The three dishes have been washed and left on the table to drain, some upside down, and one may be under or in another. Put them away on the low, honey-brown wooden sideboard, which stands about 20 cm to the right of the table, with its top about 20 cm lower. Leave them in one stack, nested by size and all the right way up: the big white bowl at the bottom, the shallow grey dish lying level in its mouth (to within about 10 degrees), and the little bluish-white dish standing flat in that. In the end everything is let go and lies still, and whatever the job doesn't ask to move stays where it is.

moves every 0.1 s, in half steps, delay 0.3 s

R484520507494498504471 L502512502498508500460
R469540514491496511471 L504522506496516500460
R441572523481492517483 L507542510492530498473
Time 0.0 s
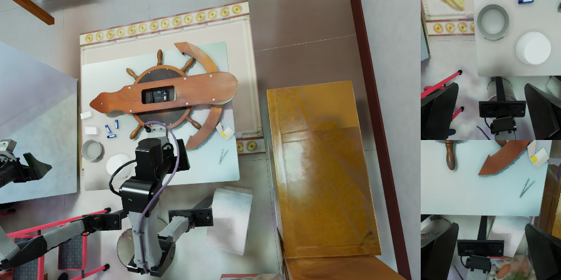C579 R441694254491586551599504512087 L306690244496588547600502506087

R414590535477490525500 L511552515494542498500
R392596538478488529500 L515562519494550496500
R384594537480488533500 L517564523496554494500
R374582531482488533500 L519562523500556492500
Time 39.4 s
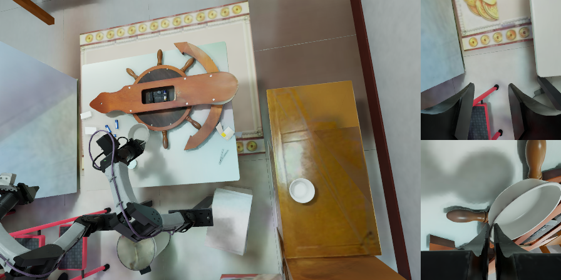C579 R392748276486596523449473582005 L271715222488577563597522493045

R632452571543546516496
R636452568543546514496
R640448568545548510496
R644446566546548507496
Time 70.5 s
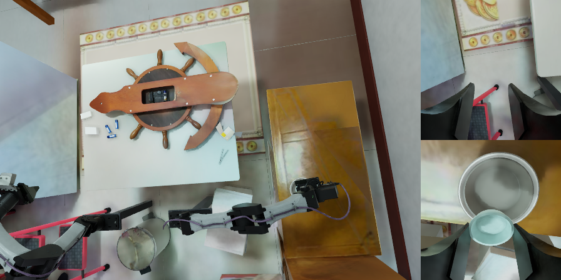C579 R565795218527596510523503403053 L271715222488577563597522493045

R524496491502498494490
R524496491502498494490
R524496491502498494490
R524496491502498494490
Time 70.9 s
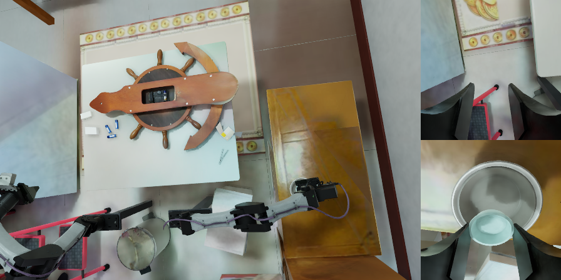C579 R566800218527596509522503403053 L271715222488577563597522493045

R518500491
R510504493
R502508498
R498506502
R498500504
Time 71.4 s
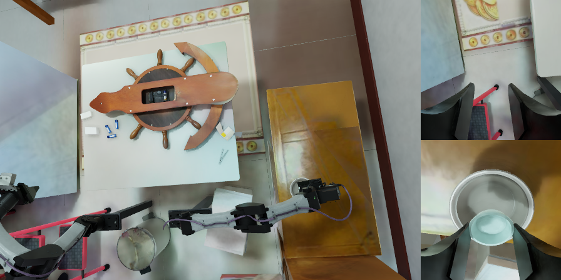C579 R569799217530595510523503403053 L271715222488577563597522493045

R500498504
R500498504
R500498504
R500498504
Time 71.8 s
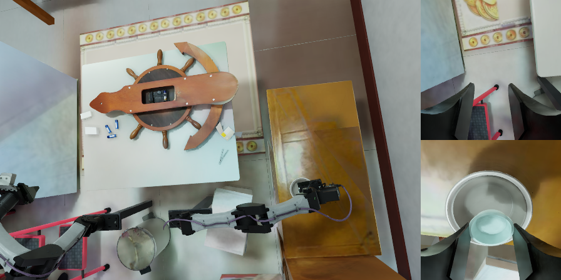C579 R569800216529595509523503403053 L271715222488577563597522493045

R500498504
R500498504
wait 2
R498510502
R496522502
R494538502
R492554502
R486560501
R482560497
R484552497
R486548499
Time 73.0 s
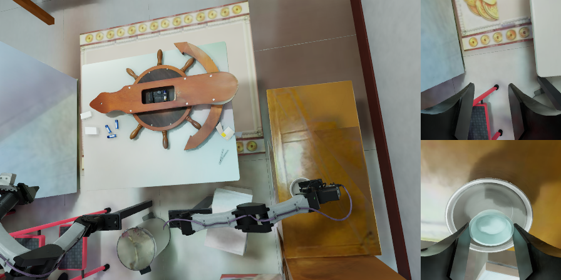C579 R571803216532594510523503403053 L271715222488577563597522493045

R486538499
R486528499
R488518499
R488514499
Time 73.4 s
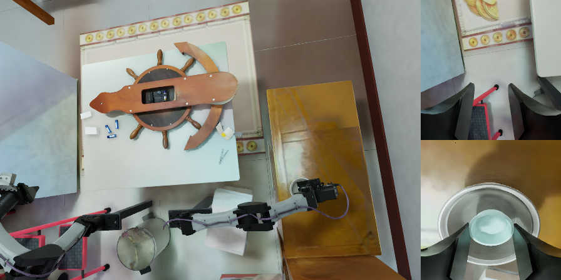C579 R570808216531595510523503403053 L271715222488577563597522493045

R488514499
R486516499
R486514499
R488510499
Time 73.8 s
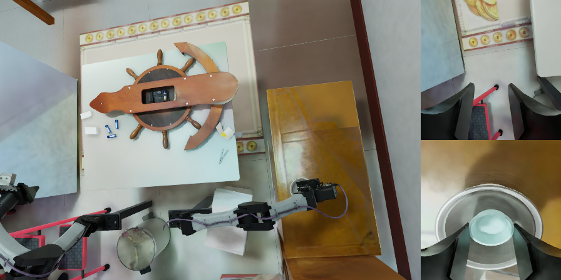C579 R570810216531595510523503403053 L271715222488577563597522493045

R494504500
hold
hold
R500500502500500500514
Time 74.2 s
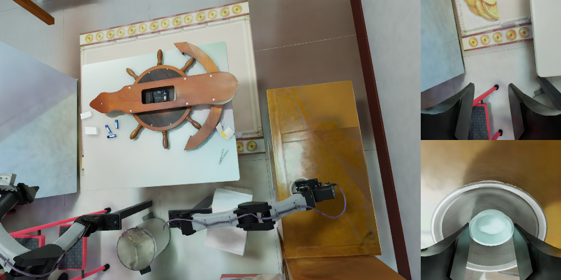C579 R569811216530595510523503403053 L271715222488577563597522493045

R500500502500500500511
R500500502500500500508
hold
hold
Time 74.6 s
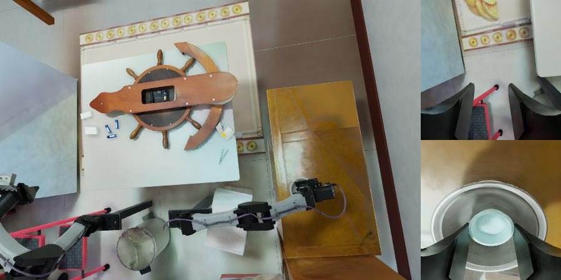C579 R569811216530595510523503403059 L271715222488577563597522493045

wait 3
R502492502
R504486502
R508472502
R512458503
R508424504
R500398500
R490396499
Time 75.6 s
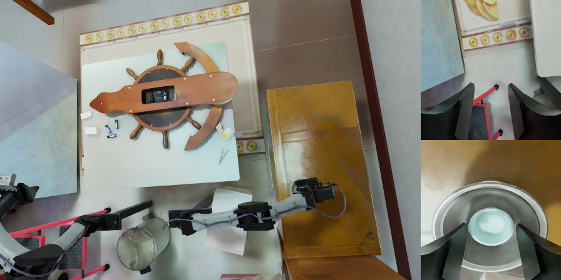C579 R569811216530595510523503403063 L271715222488577563597522493045

R496384500
R506396502
R506422502
R500444500
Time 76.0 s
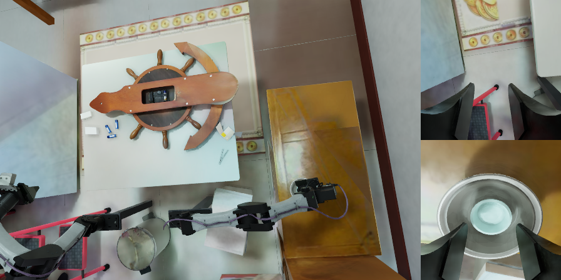C579 R568806216528596509523503403063 L271715222488577563597522493045

R496454500
R498454500
R500454500
R502456502
